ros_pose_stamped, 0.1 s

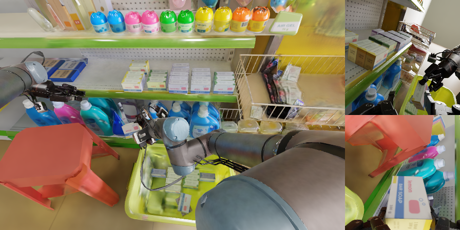R 484 205 500, 43 64 -64, 58 35 74, 65. L 541 451 640, 15 -90 -41, -90 -30 32, 48. Camera 74 -20 1093, 64 10 -76, 10 -99 -5
right_pose: {position: {x: 0.4836, y: 0.2046, z: 0.4998}, orientation: {x: 0.385, y: 0.820, z: 0.418, w: 0.065}}
right_gripper: {position: 0.0648}
left_pose: {position: {x: 0.5407, y: 0.4507, z: 0.6401}, orientation: {x: 0.726, y: -0.420, z: 0.347, w: 0.420}}
left_gripper: {position: 0.0482}

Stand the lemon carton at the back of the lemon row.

right_pose: {position: {x: 0.5139, y: 0.2634, z: 0.5464}, orientation: {x: 0.314, y: 0.800, z: 0.510, w: 0.037}}
right_gripper: {position: 0.0252}
left_pose: {position: {x: 0.5407, y: 0.4507, z: 0.6402}, orientation: {x: 0.726, y: -0.420, z: 0.347, w: 0.419}}
left_gripper: {position: 0.0480}
